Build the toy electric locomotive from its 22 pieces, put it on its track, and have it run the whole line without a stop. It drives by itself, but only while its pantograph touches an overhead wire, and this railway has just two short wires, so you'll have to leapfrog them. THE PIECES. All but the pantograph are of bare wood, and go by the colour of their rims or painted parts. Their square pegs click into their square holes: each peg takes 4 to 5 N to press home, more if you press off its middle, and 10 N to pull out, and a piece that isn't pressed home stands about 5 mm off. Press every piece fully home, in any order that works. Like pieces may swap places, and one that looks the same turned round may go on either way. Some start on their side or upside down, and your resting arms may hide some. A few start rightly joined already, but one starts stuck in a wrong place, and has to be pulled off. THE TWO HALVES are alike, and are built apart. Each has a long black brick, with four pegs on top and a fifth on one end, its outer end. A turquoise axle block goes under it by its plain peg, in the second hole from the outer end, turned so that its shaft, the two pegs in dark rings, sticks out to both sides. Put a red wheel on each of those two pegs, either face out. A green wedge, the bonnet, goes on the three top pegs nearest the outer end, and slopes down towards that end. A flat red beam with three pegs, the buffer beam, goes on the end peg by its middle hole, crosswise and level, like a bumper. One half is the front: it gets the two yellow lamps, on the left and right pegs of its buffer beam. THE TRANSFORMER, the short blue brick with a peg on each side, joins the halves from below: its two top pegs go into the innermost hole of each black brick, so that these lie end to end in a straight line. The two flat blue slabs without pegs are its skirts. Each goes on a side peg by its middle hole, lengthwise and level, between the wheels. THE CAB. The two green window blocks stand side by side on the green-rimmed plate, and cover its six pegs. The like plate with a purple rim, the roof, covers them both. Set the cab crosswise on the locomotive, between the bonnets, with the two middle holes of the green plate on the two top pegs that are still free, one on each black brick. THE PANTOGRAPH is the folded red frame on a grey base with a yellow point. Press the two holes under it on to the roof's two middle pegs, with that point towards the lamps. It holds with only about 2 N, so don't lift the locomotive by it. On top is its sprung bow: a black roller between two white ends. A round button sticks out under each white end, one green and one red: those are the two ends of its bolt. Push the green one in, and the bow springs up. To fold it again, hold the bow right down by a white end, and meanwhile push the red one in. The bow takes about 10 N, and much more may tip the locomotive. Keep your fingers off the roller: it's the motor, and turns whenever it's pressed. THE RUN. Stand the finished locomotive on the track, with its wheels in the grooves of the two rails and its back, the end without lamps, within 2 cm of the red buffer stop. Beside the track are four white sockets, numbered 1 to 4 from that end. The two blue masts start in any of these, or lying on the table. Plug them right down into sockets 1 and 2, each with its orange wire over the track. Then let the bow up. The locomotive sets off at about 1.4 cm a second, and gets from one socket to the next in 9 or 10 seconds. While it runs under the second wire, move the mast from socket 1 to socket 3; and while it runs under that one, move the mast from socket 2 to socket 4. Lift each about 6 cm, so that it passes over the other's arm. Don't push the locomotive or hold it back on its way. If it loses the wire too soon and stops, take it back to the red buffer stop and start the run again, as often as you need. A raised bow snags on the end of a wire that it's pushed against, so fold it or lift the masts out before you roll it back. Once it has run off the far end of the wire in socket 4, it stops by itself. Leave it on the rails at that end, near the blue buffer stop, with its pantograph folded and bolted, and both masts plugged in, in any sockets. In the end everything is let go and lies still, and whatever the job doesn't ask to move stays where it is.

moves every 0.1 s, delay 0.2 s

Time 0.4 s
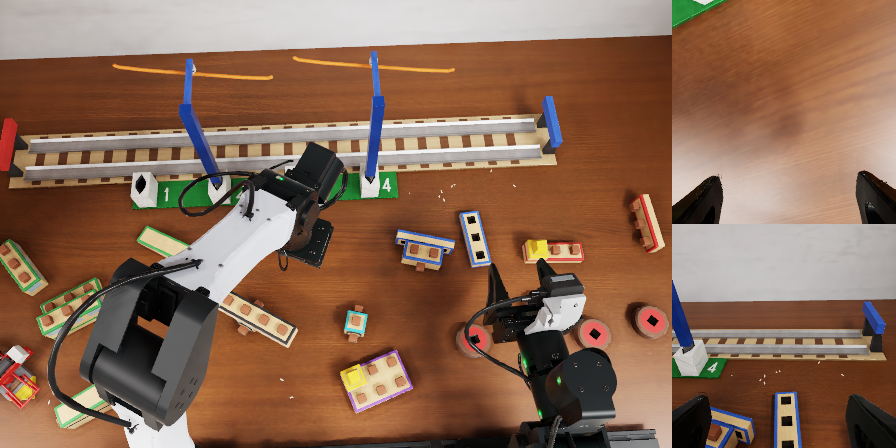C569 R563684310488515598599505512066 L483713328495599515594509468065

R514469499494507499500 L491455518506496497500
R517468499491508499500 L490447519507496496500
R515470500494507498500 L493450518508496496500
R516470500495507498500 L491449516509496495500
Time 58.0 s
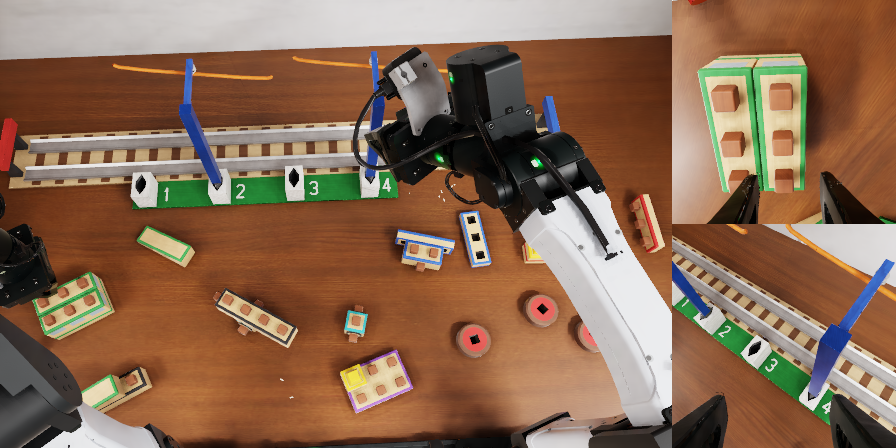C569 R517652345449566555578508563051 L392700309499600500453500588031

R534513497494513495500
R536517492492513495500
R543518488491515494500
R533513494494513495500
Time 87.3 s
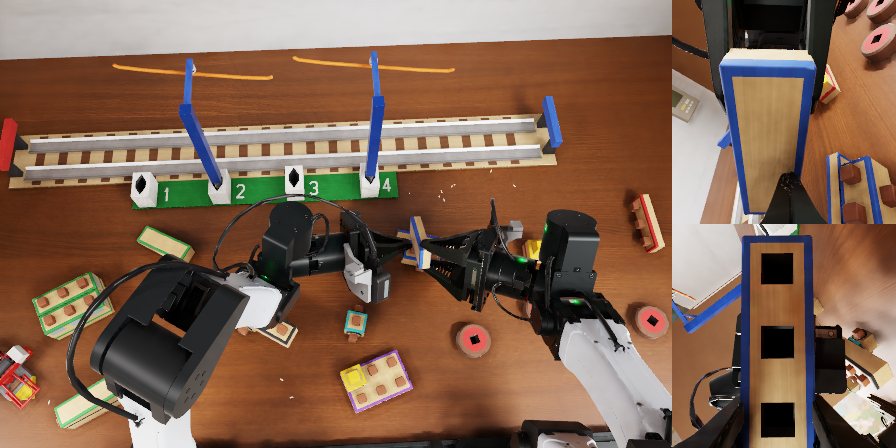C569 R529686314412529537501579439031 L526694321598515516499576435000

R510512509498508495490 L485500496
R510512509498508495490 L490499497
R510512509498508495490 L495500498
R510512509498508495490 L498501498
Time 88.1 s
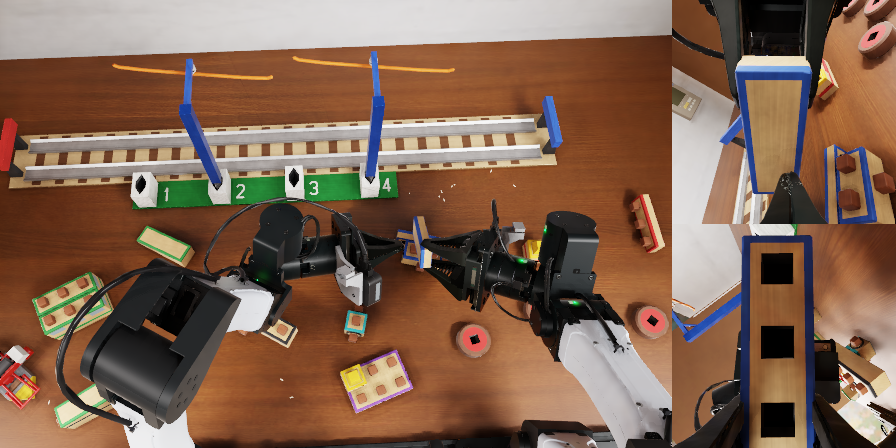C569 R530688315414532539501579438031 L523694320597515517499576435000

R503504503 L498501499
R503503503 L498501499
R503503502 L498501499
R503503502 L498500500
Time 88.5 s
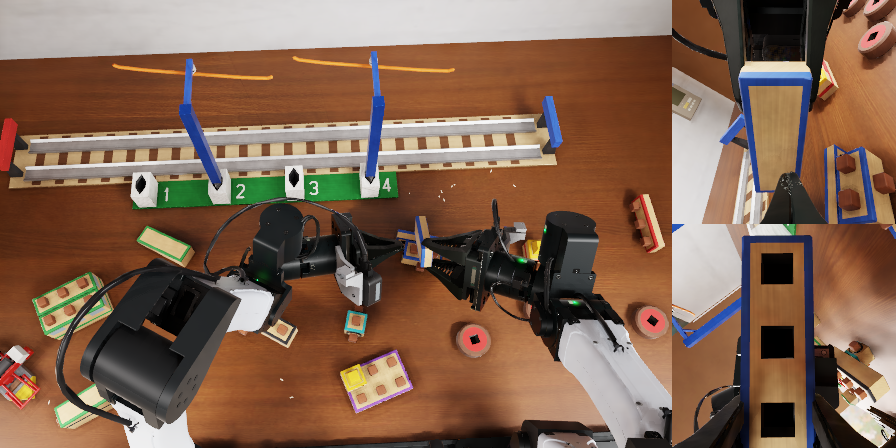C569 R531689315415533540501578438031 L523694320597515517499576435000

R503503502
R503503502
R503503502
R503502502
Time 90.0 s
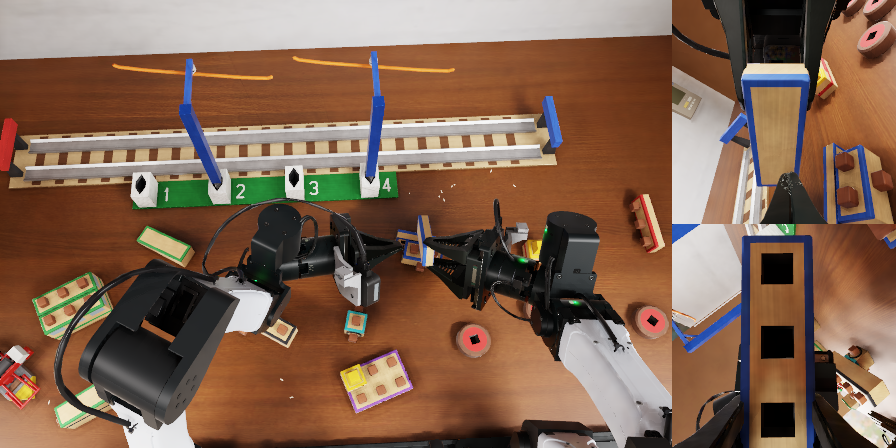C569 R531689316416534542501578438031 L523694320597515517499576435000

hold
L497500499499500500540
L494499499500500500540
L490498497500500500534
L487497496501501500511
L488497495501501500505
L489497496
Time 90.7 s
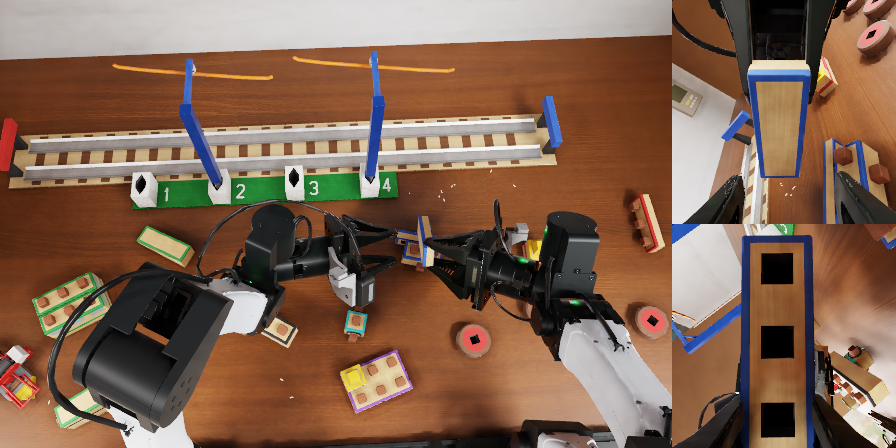C569 R531689316416534542500578437031 L520694320597515518500576435047

L498499497
L504500499
L507501500
L510502500
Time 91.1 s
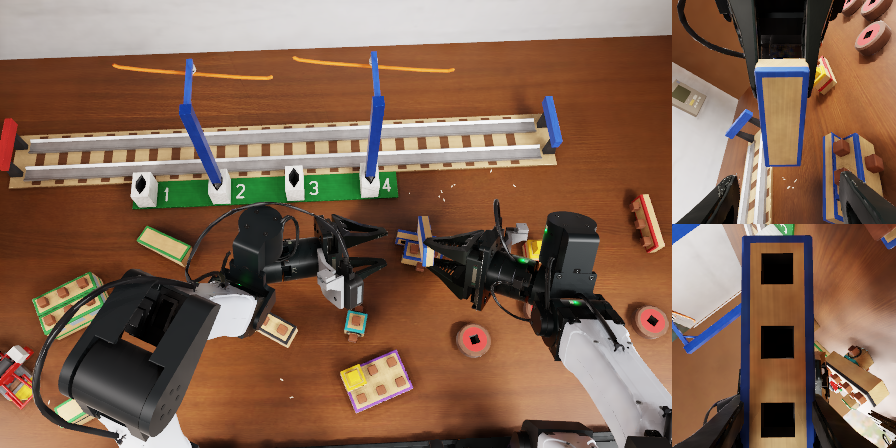C569 R531689316416534542500578437031 L517692319597515518500577436050

L512502502
L514502503
L512502504
L509502506
L507503506
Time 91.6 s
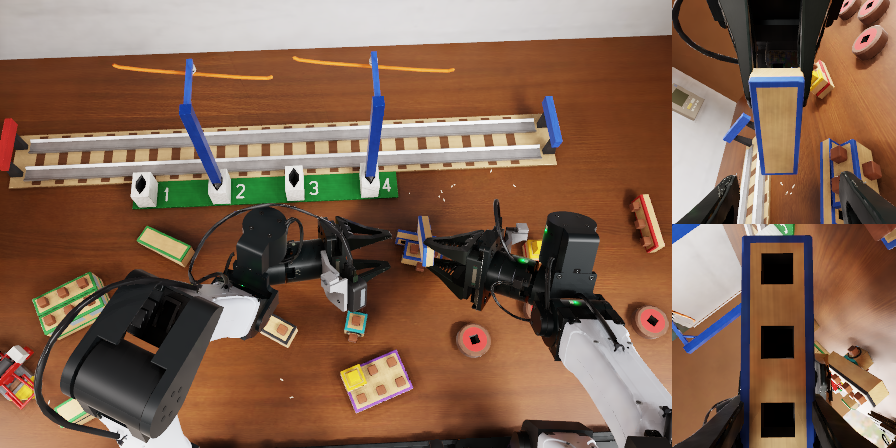C569 R531689316416534542501578437031 L519692318597515517499577436050

L507503506
L507503506
L507503506
L507503506
L507503506
L507503506
L506503504
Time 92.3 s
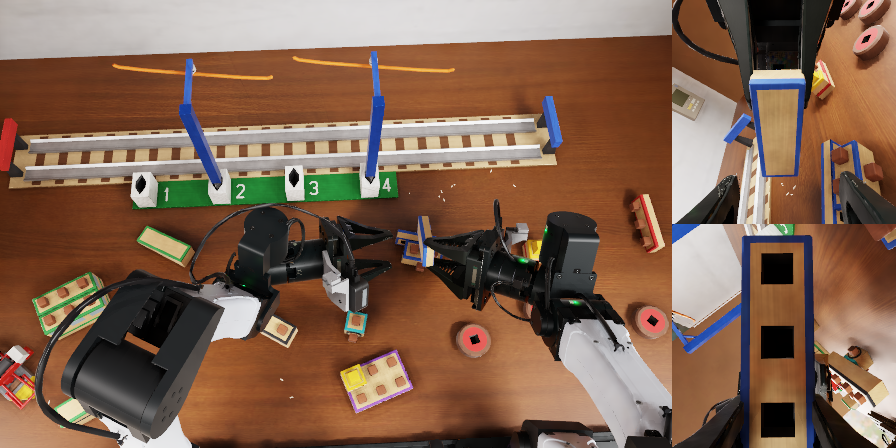C569 R531689316416534542501578437031 L519692318597515517499577437050

L503502503
L502501502
hold
hold
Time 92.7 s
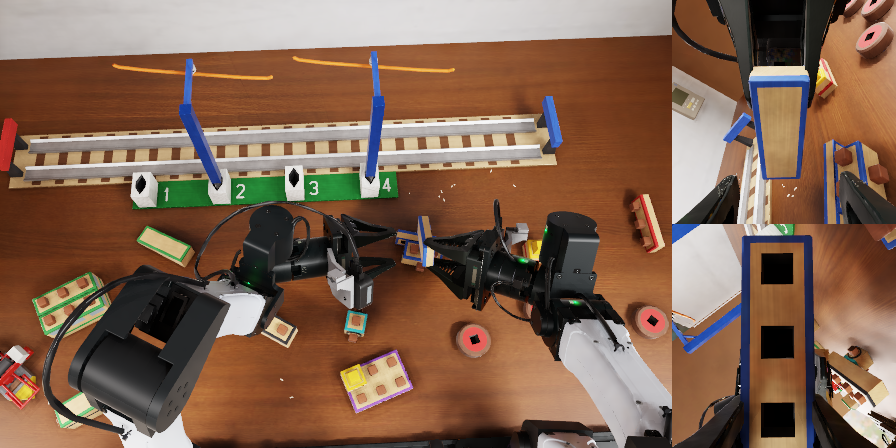C569 R531689316416534542501578437031 L520693319597515517499577436050

hold
hold
hold
hold
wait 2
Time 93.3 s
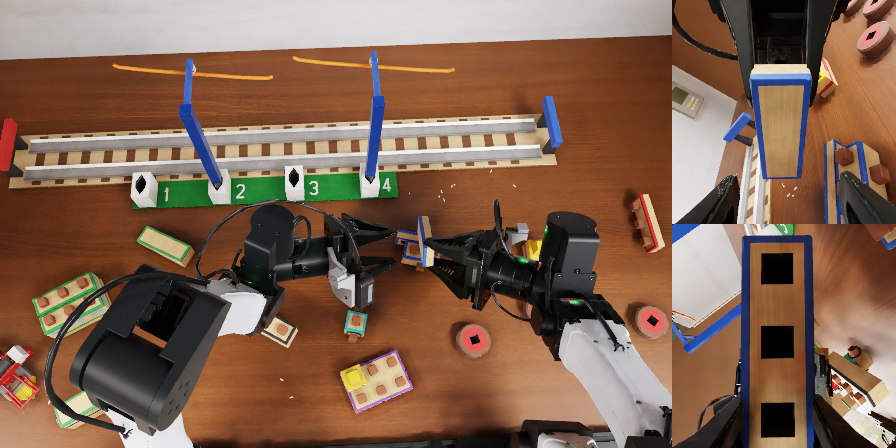C569 R531689316416534542501578437031 L521693320597515517500577436050

L503500501501501499500
L506500502
L511501502
L515501503501501499500
L517501504
L515503504
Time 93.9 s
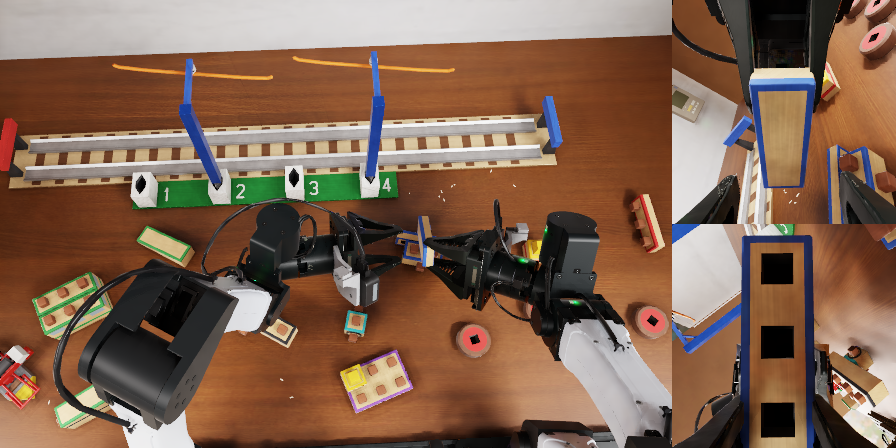C569 R531689316416534542501578437031 L524693320598514516500578437050

L512502504
L509501504
L506501503
L505502502
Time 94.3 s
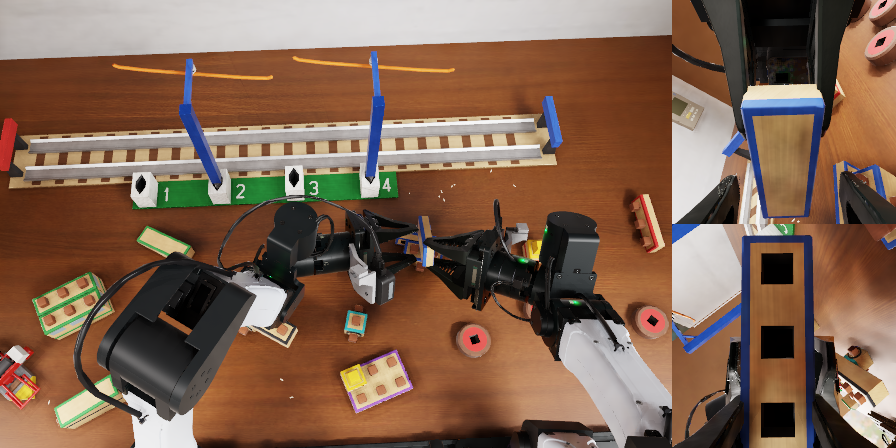C569 R531689316416534542501578437031 L529694321598513515499578438050

L506502502
L508501502
L507501502
L504502502
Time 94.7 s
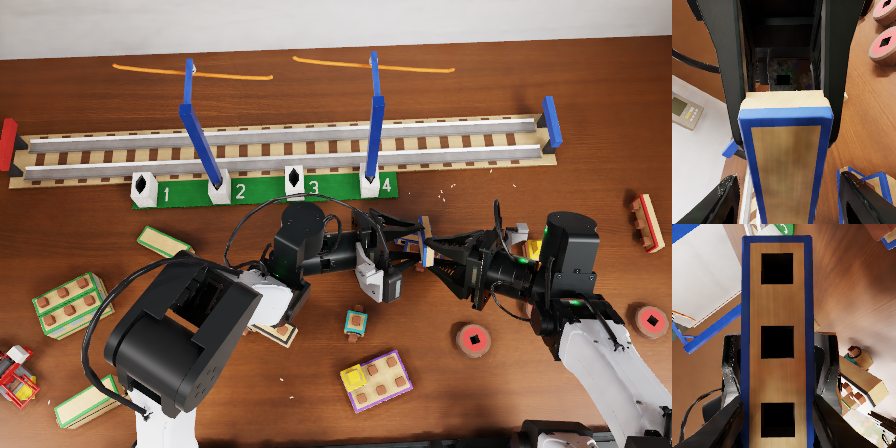C569 R531689316416534542501578437031 L531694322598513516500578438050

L501502502
hold
hold
hold
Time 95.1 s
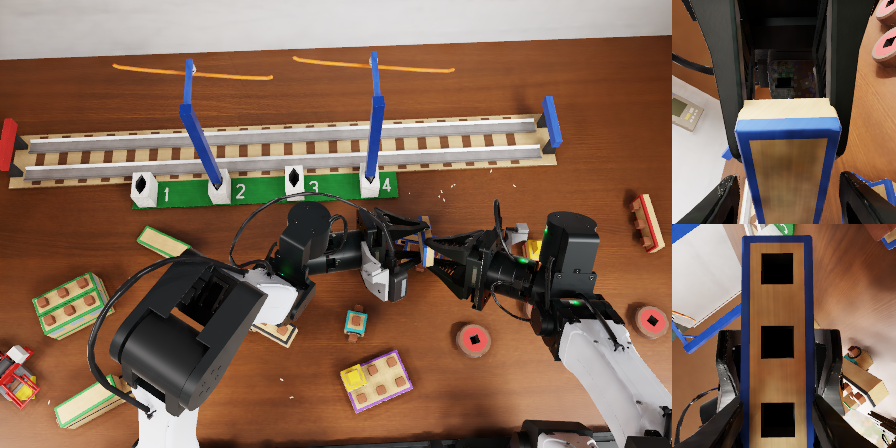C569 R531689316416534542501578437031 L533694322598513516500578438050

L499501500500500500460
L499501500500500500460
L499501500499500500470
L499500500500500500470
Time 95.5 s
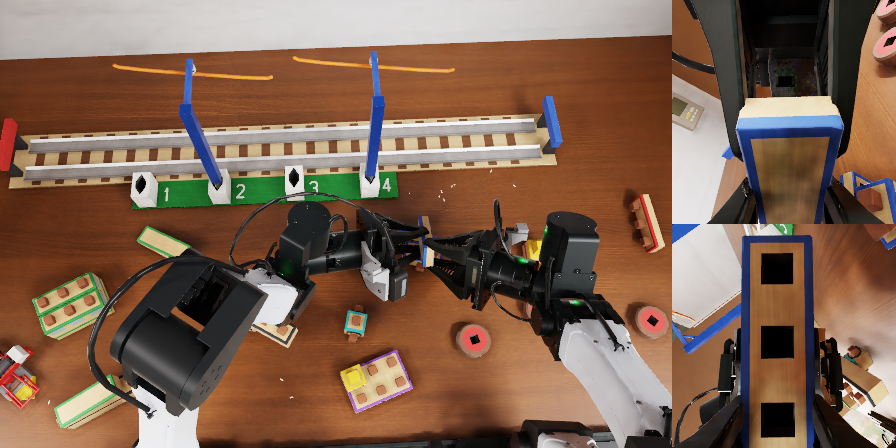C569 R531690316416534542501578437031 L533694322598513516500578438031

L499501500500500500470
L499501500
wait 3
R499499500500500500519
R499499500500500500519
R499499500500500500516
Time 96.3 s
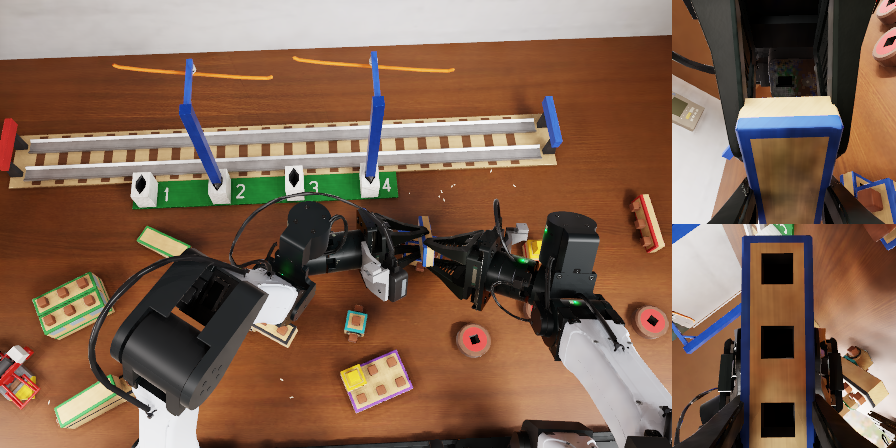C569 R531690316416534542501578437031 L533694322598513516500578438031

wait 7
R503498499500500501500 L498499501499500500490
R506497498501499502500 L496499504499499501490
R510494494502498504500 L492498508498497502490
R512490492504497506500 L488495513497495502490
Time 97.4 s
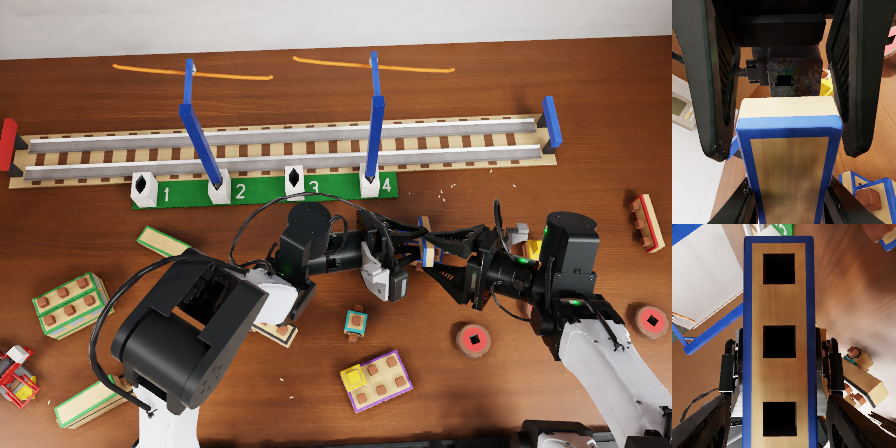C569 R532690316416535542500577437048 L533695322598513516500578437031

R515486489506496507500 L482489521498492502490
R516483487507495507500 L477483527499490502490
R513485489507496503500 L472477532499488502490
R509485493508496499500 L468474535499486502490
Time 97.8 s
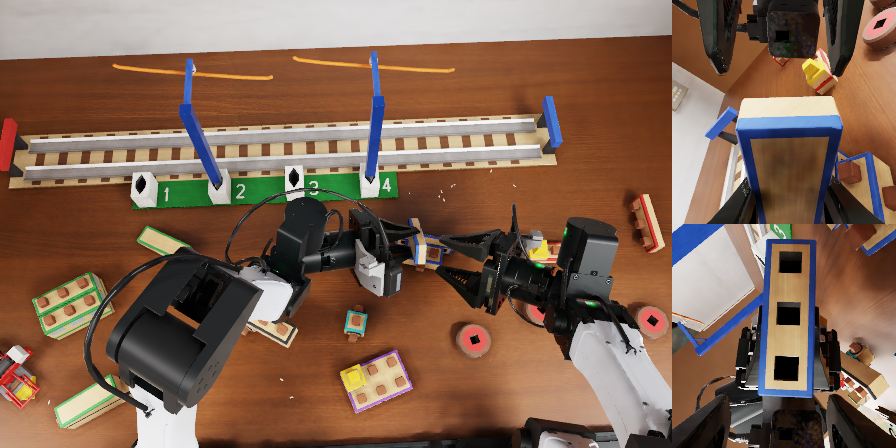C569 R537689314416532543495575434048 L529698325596520519499572431031

R505488496508496498500 L472474530501488501490
R505490498508496496534 L470474528500487501490
R505493498505497494534 L467476527498487502490
R505494499504497492516 L463475528498485503490
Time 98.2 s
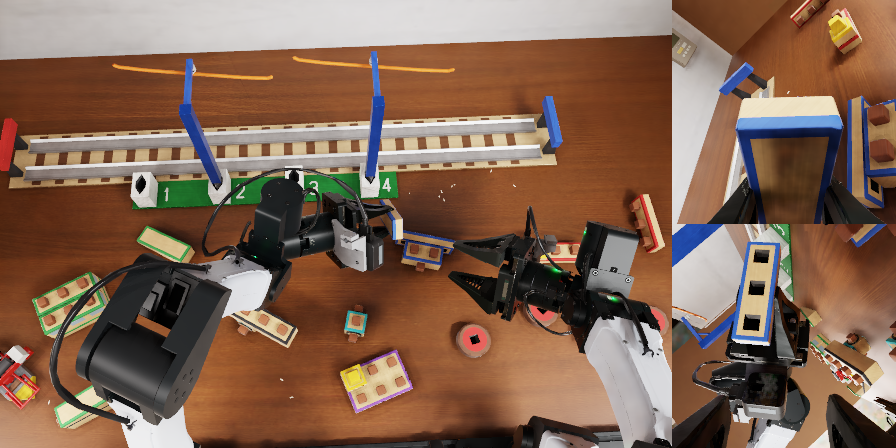C569 R541687312415533542496575434057 L519697333592526529504568426031

R503497505504496489500 L460472528499485503490
R502500510504495486500 L459472526498485503490
R500503511502496487500 L466474521500488502490
R497506511500494484500 L469475518501489501490
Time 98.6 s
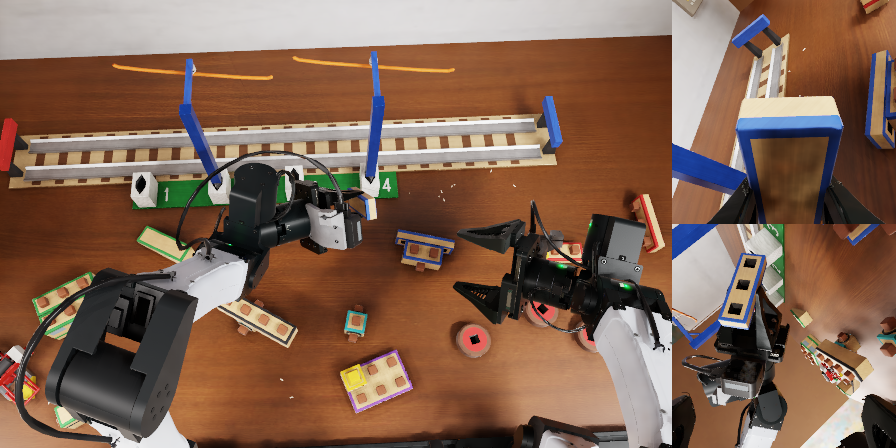C569 R542685312417539539503575433082 L508695339585535539512561421031

R495508511498492481500 L470477514500489501490
R495508513498490477500 L472478512500490501490
R496508513499489475500 L477477511501492501490
R498509511500489475500 L486479509503495500490
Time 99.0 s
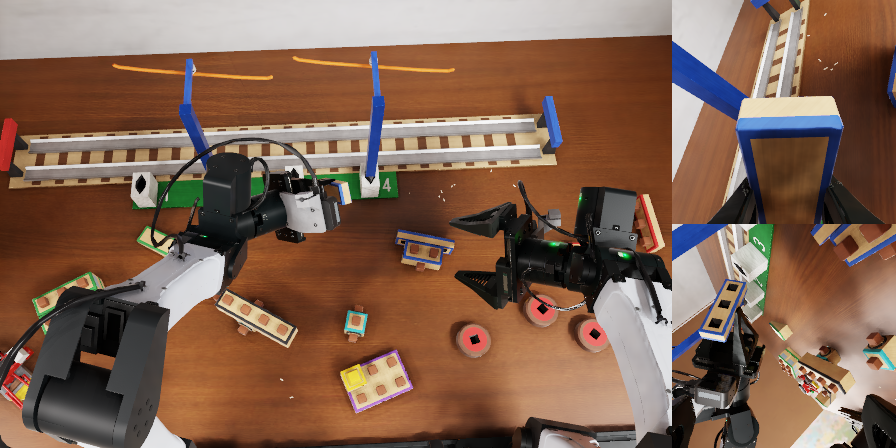C569 R541684315421552533519571432082 L498693343579540547519556420031

R499510510500488475500 L492480508504497500490
R500513508500487475500 L496481506504498499490
R500515507500486475500 L496481506505499499490
R501519506500486475500 L496481506505499499490
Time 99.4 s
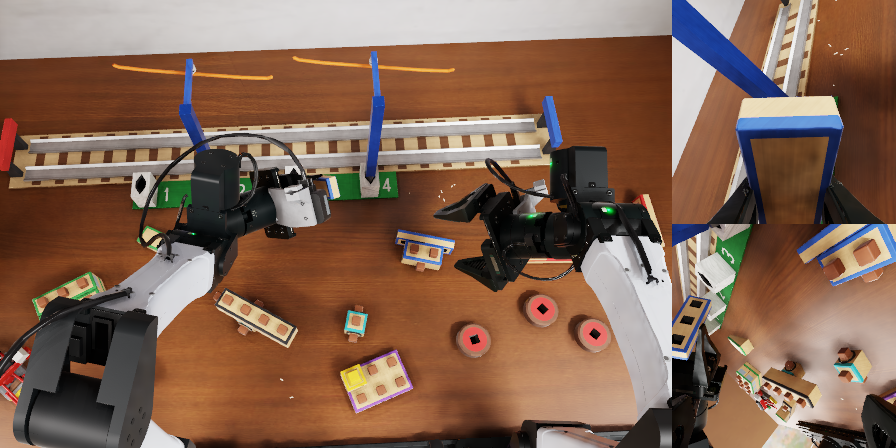C569 R539685319433571522543561434082 L494692344576542549522555419031

R502521506500486476500 L496481506505499499490
R502524506500485476500 L497481505505499499490
R502525505500484476500 L497481505505499499490
R502525505500483476500 L497481505505499499490
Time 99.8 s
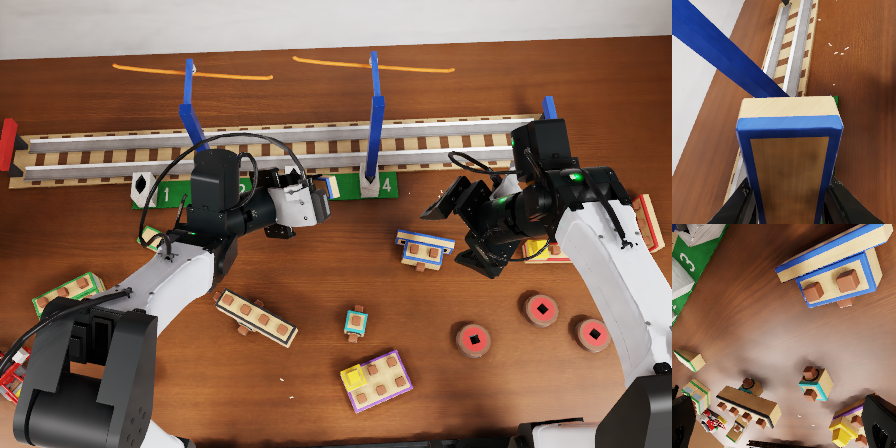C569 R537688321449585513565548441082 L494692344576542549522555419031

R503524504500483476500 L497481505505499499490
R504522505500483477500 L497481505505499499490
R504521505500483477500 L497483505504499499490
R504519505501483478500 L498490504
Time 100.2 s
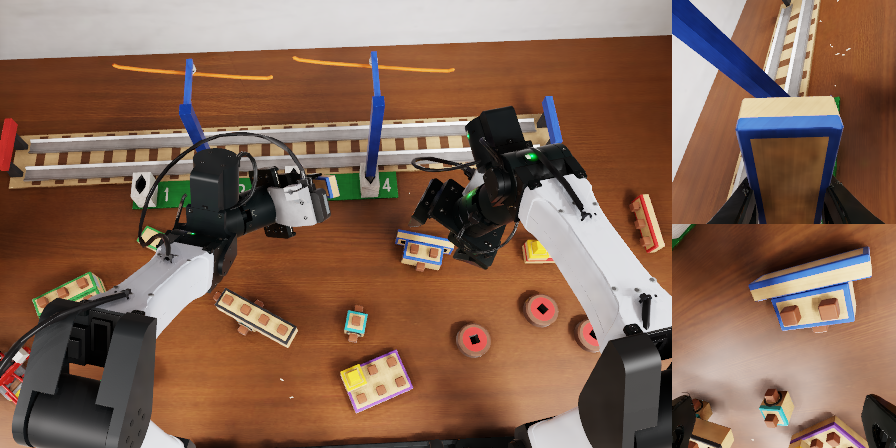C569 R536694322467594505582531453082 L494691344576541550522556420031

R504518504501484479500 L499497501
R505515503500486482500
R505514504500487484500
R504516503500490488500
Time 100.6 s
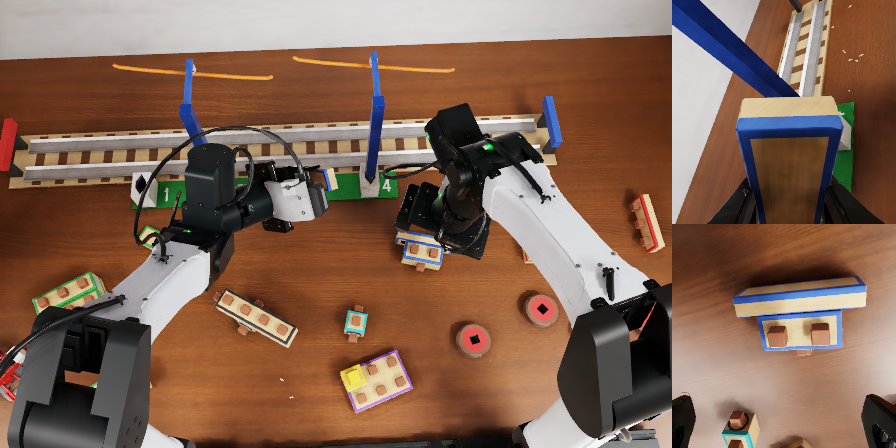C569 R536699324485599502593515467082 L493687345576539552523558422031

R504517501499493491500
R504517499498495493500
R503516499498496494500
R502517497498496495500
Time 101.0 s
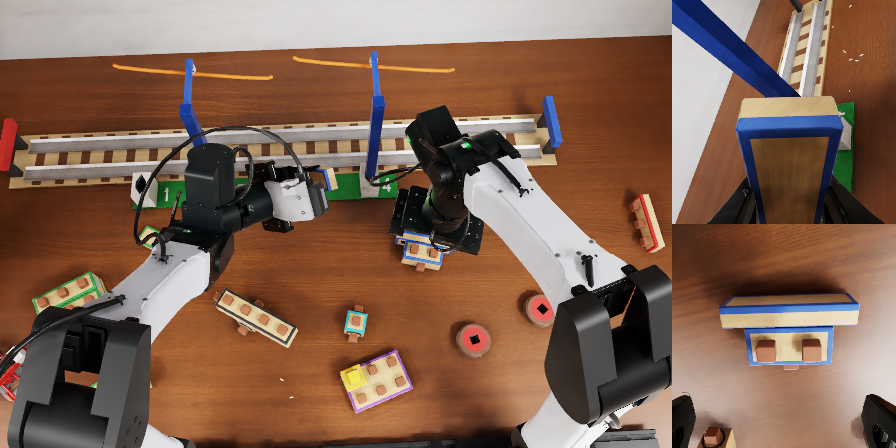C569 R536702325495600502596506474082 L493687345576539552523558422031

R502518496498496496500
R503520495497497497500
R504521491496497496500
R504520489495497496500
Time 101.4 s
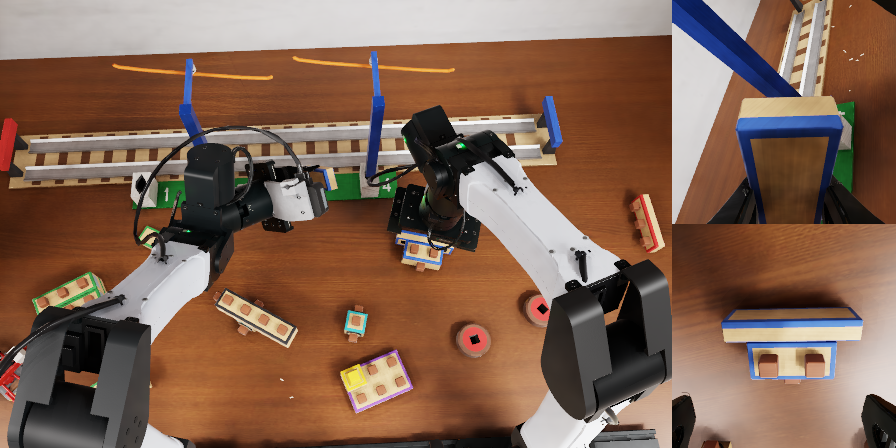C569 R536703327496600505597505475082 L493687345576539552523558422031

R505517489495497496500
R504516490495497496500
R504516490495498496500
R504516490495498496500
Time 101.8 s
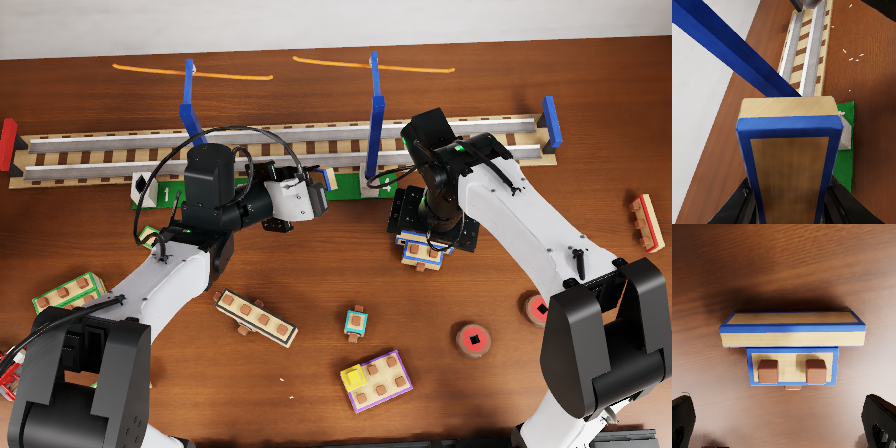C569 R536704327496600505597505476082 L493688345576539552523558422031

R504515490496498497500
R504514490496498497500
R504514490495498496500
R504513490495498497500
R504513490496498497500
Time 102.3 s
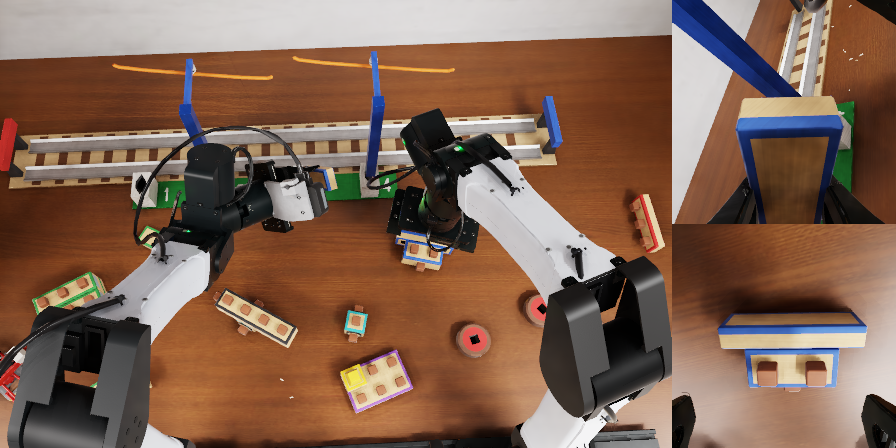C569 R536705327496600504597505476082 L493688345576539552523558422031

R504513490496498497500
R504513490495498497500
R504513490496498497500
R504513490496498497500
R504513490495498497500
R504513490496498497500
R504513490496498497500
R504513490496498497500
R505517487494497495500
R506520485493496495500
R505520485493496495500
R505516488494497495500
R504512490495497496500
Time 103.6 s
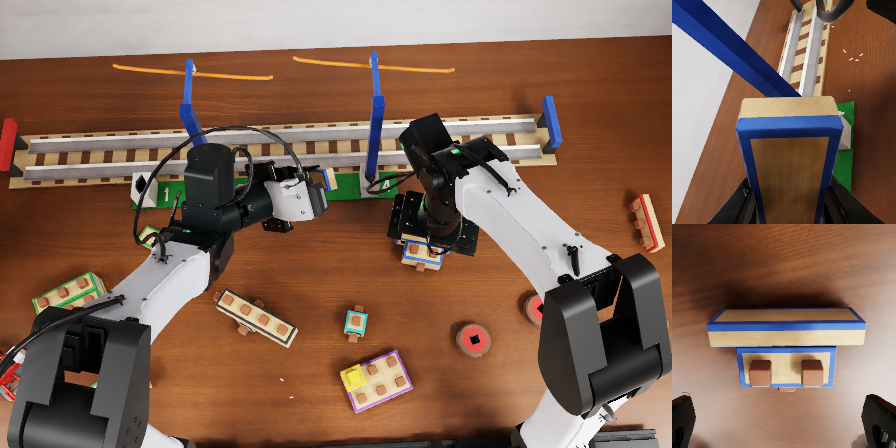C569 R536707326498600502597503477082 L493688345576539552523558422031

R504510492496498497500
R502504496498499499500
R501499499500500500500
hold
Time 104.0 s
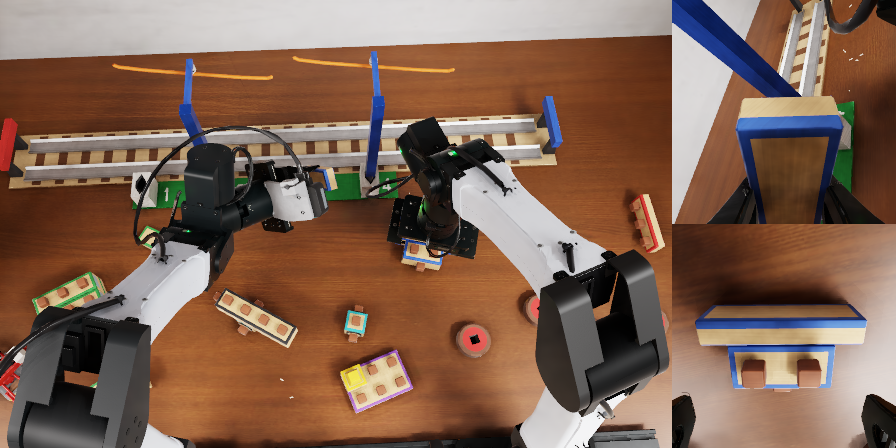C569 R537708325499600501597501477082 L493688345576539552523558422031

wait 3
R501502499
R501505499
R501508499
R501511497
R502512495
R502510495
R502508496
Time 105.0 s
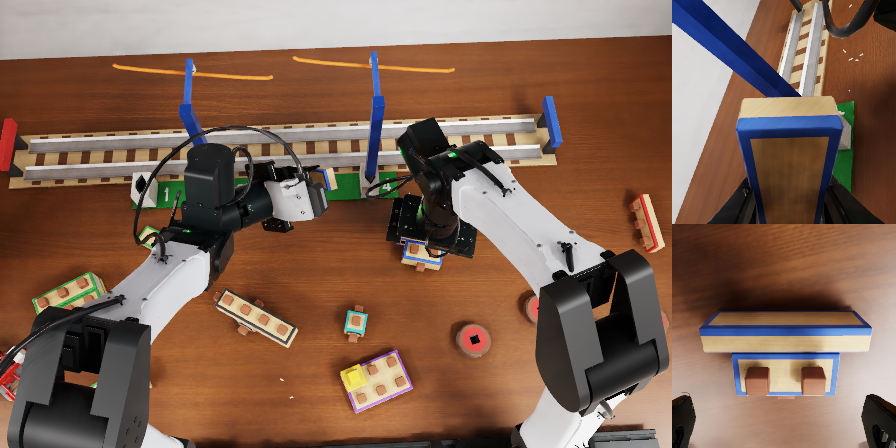C569 R536709326498600502597502478082 L493687345576539552523558422031

R502507496
R502507496
R502507496
R502507496
R502507496
R502506497
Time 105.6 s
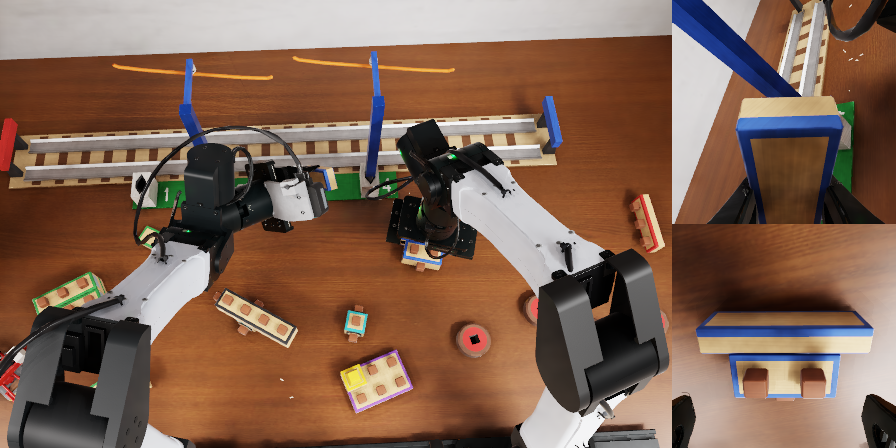C569 R536710326498600502597502478082 L493687345576539552523558422031

R501504498
R501503499
R500503499
R500503499
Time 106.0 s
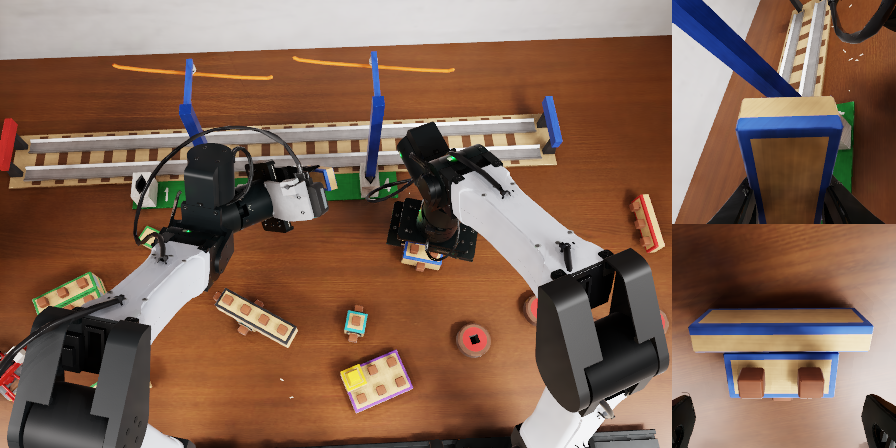C569 R537710325499600501597502478082 L493687345576539552523558422031

R500503499
R501503499
R501503499
R501503499
R501503499
R500503499
R500503499
R500502499
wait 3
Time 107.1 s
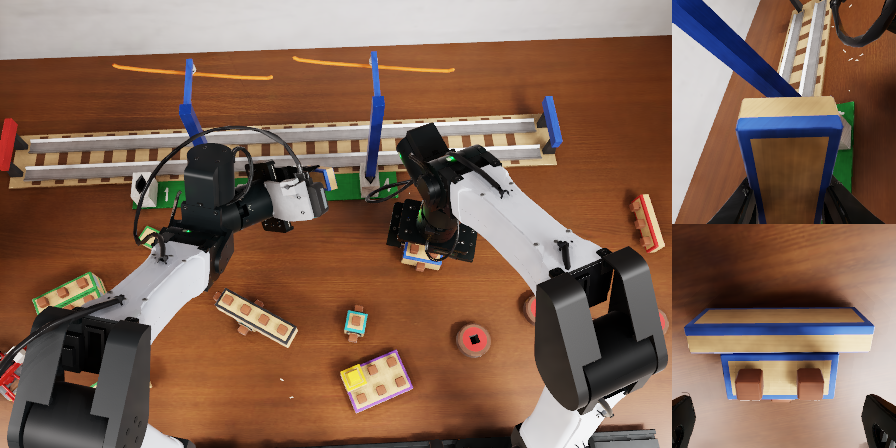C569 R537711325499600501597501478082 L493687345576539552523558422031

R500503500
R500506500
R500510500
R500513500
R501513499
R501512499500499499500
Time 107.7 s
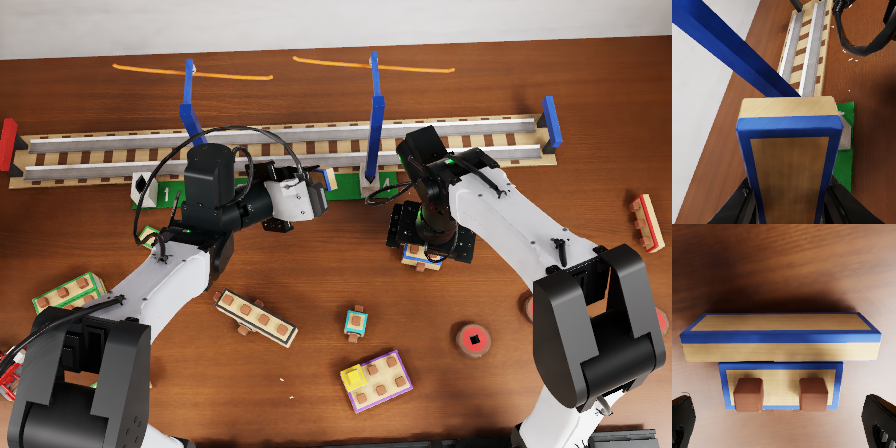C569 R537713325499600501597501478082 L493687345576539552523558422031

R500510499
R501509500
R501506499
R501506499
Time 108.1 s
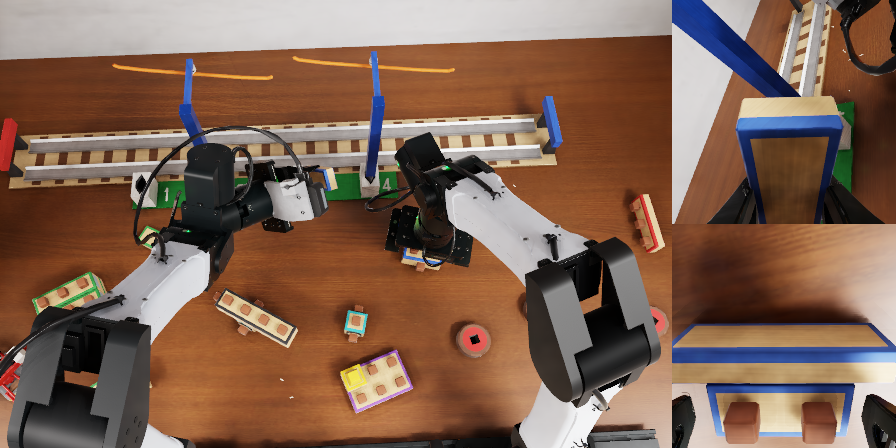C569 R537718325499600501597502478082 L493687345576539552523558422031

R501506500
R501507500
R501505500
R501502500
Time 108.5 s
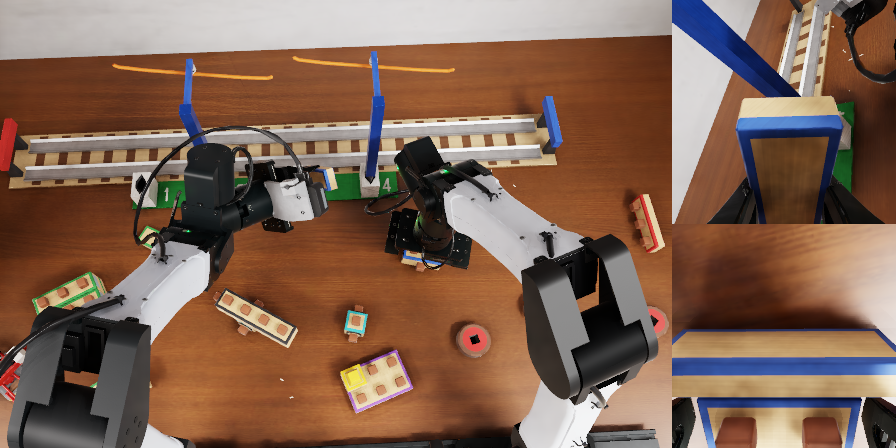C569 R537720325499600501597502478082 L493687345576539552523558422031

hold
hold
hold
R500500500500499499460
R500500500500500499460
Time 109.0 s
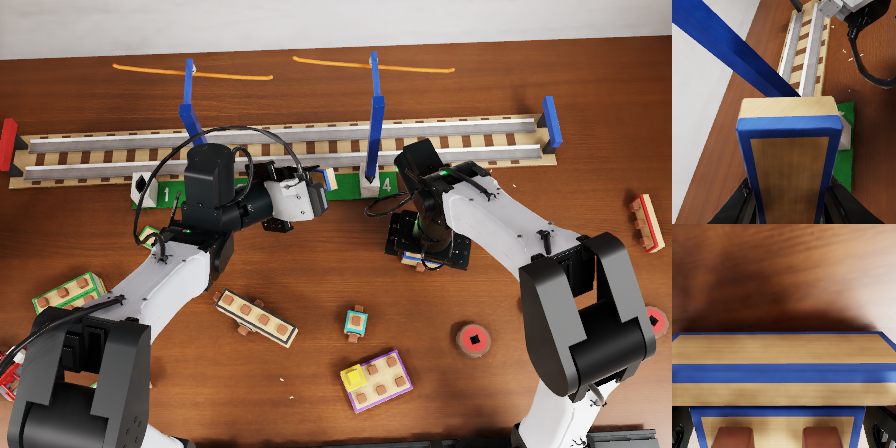C569 R537721325499600501597501478082 L493687345576539552523558422031

R500500500500500499460
R500500500500500499460
R500500500500500500460
hold
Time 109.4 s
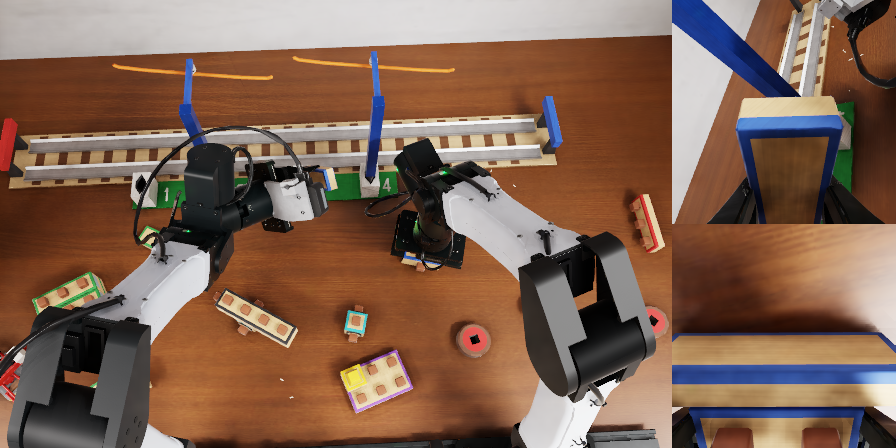C569 R537721325499600501598501478063 L493687345576539552523558422031

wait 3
R500497500 L501497502
R500493500501500500490 L502495503499499500490
R500487500502500501490 L504488506498499499490
R500480500503500501490 L507480510498498499490
R499470501 L511469514497497498490
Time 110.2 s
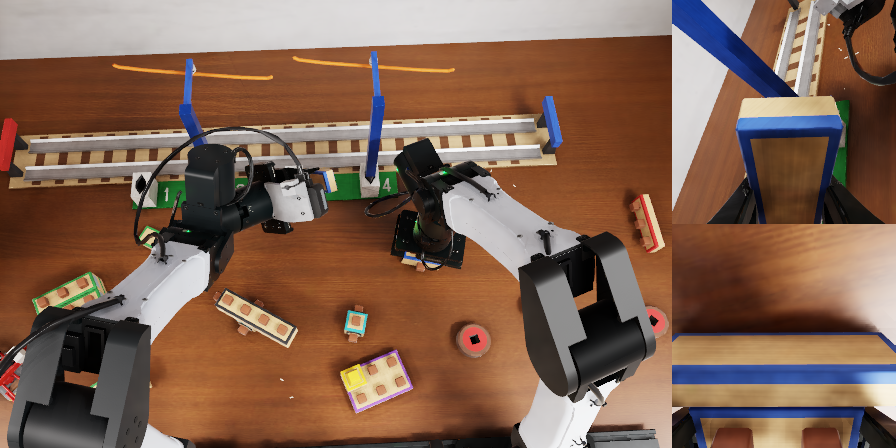C569 R537721325499600501598501478063 L493689344576541551523556420031

R498460503502500501490 L513463515497496497490
R494458506502501504490 L516456514496496496490
R490459509503502508490 L517452512494495496490
R490465506503502509490 L515457511495495497490
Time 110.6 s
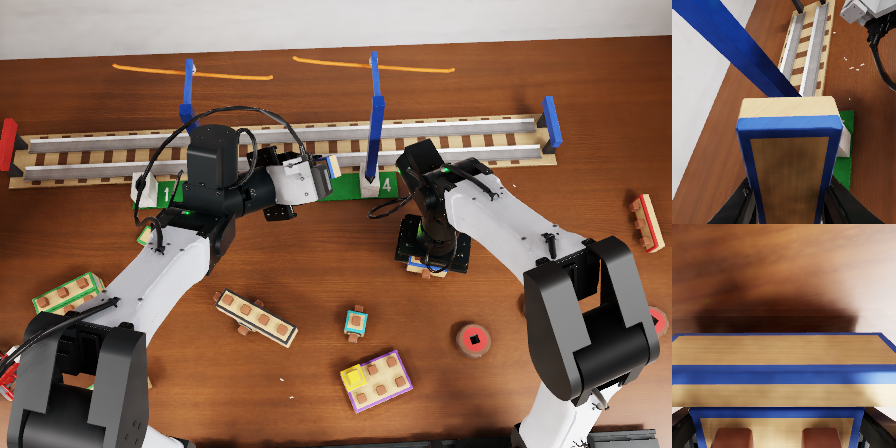C569 R538717321502600495598497478063 L495682347575544549526549417031

R487466502501503512490 L514455508496495497490
R486465500500504514490 L514455504494494497490
R486464498499505516490 L515450503493494497490
R487468502502504514490 L512459504497495497490
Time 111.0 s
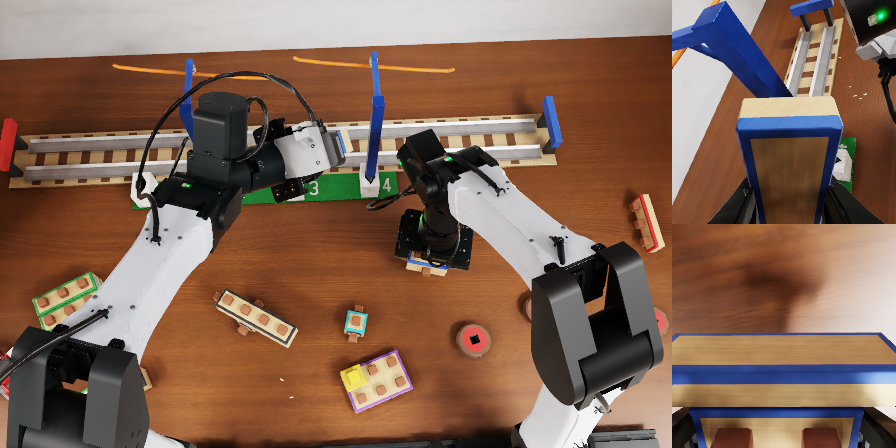C569 R537712319499600490597499477063 L499670349575547547530540413031

R485461498499506517490 L511452499497494496490
R483454492496508520490 L512448491492493497490
R480445489494510524490 L514441487492492496490
R477441489495511527490 L513437487494492495490
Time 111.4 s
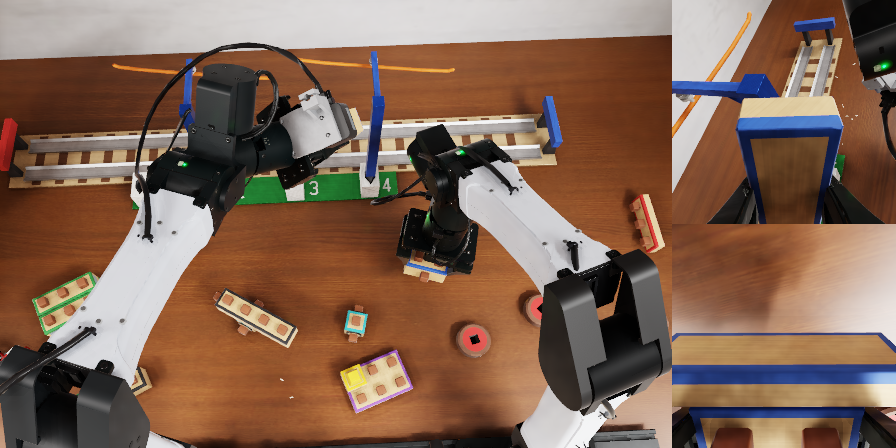C569 R536707315489598483596506473063 L502659347573551545535530411031

R475444489495511528490 L512451484491490495490
R475448489494512528490 L514463483488489495490
R475456490493513528490 L516474481484487495490
R476461491493513528490 L516478481483485495490
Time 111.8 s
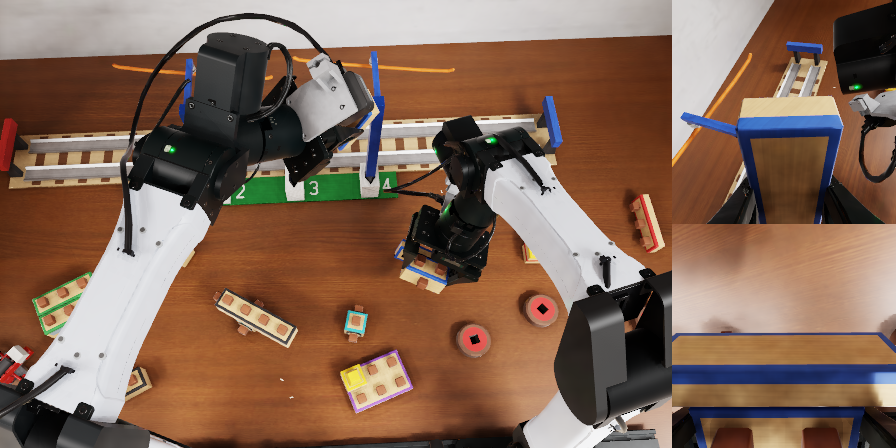C569 R532696309469591473590520462063 L506642341572554544541518411031

R478469490492514528490 L516483483482483495490
R479476487490514528490 L516488484482482496490
R480479488490514528490 L516494485482481496490
R481478491491514528490 L516498486481480497490
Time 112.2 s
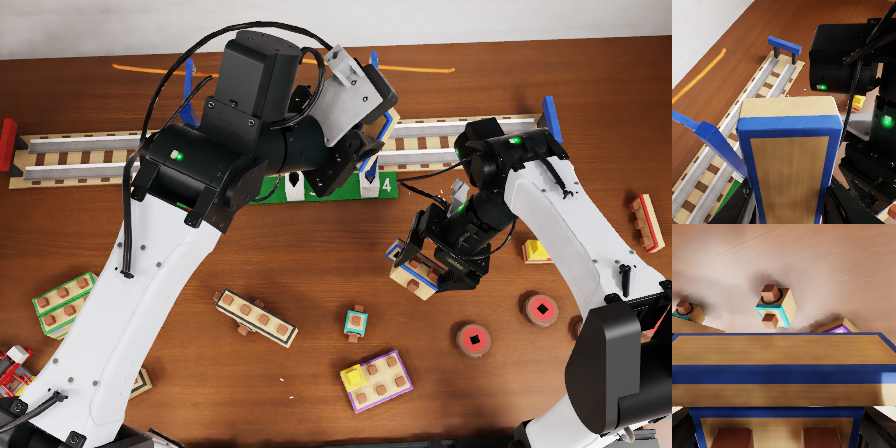C569 R528690305447579470579535450063 L511636332569560541552498415031

R483475493492514527490 L514502486481480497490
R485474496493514525490 L515501487482479497490
R487473498494512523490 L514505487482478499490
R489474499495511521490 L514505486482477499490
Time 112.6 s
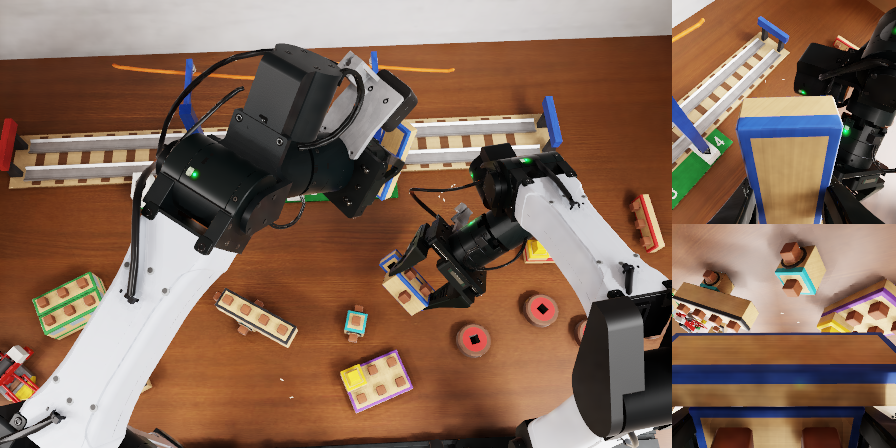C569 R524690301428562469564543437063 L515634324565566539564480426031

R491475501498509517490 L512505486483476499490
R493477502499508515490 L511505486483476500490
R494478503501506511490 L510504485485475500490
R495480504501505509490 L510503485486474500490
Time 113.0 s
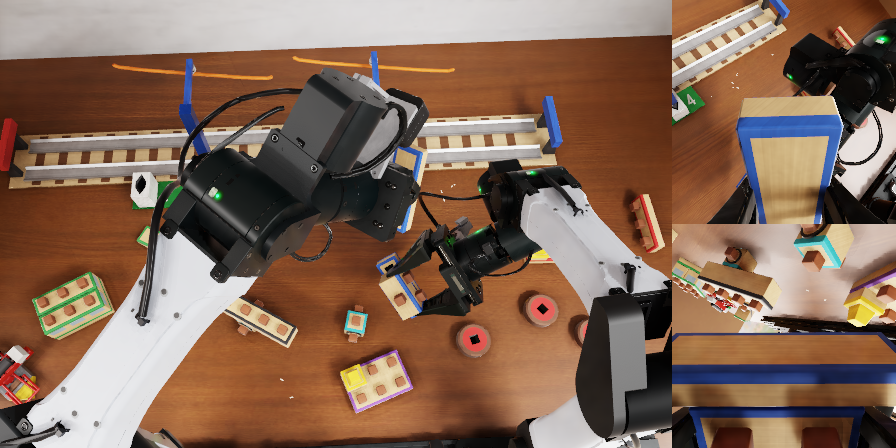C569 R522688299418550471553546429063 L519634315558573536576466445031

R496481504502504508490 L508505484487473500490
R497482504502504507490 L507505484488472500490
R497483504502504506490 L506515486490472500490
R497483503502504506490 L506524488491473500490
